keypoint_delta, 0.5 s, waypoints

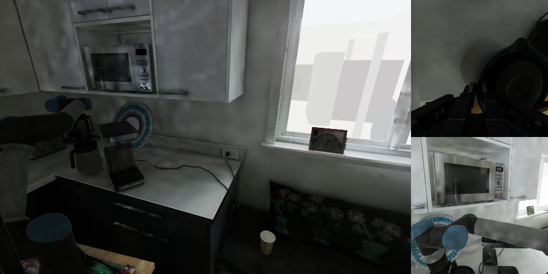R -837 478 1218, 23 97 -9, 89 -25 -38, 10. Camera 868, 0 35 94, 100 1 0

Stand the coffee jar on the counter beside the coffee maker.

R498527508509497496493502504
